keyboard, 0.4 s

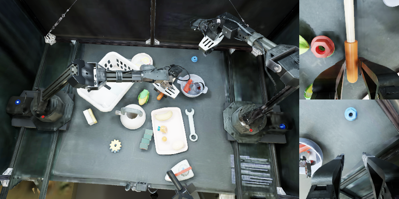R 290 812 548, 0 100 1, 73 -1 68, 31. L 71 929 374, 6 99 9, 79 1 -62, 17. Camera 942, 0 94 34, 100 0 0

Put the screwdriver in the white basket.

L> a10 r26 s3 x17
